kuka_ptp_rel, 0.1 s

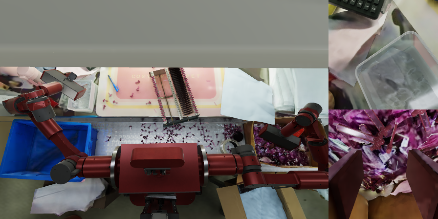R joints 69 -2 -40 -120 117 130 71, 122 -598 92, -30 2 -95, -50 -85 14, 36. L joints -18 51 -40 -121 -93 120 -40, 448 413 279, 58 -2 -81, -50 -80 -34, 92. Torso joints 386. Base. Camera 65 -20 1036, 28 0 -96, -2 -100 0

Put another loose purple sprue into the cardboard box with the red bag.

R: PTP_REL {A1 2.33, A2 4.16, A3 1.65, A4 1.79, A5 3.93, A6 -1.69, A7 -4.11}
R: GRIP(36.3)
L: GRIP(91.8)
